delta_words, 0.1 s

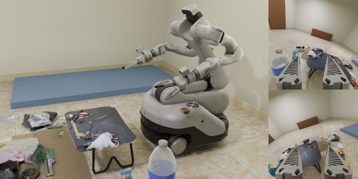R -76 561 2031, -87 37 -32, -22 29 93, 119. L 166 585 1553, -87 34 -36, -45 -28 85, 119. Base. Camera 872, 0 34 94, 100 0 0

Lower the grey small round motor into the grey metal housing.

B510501500
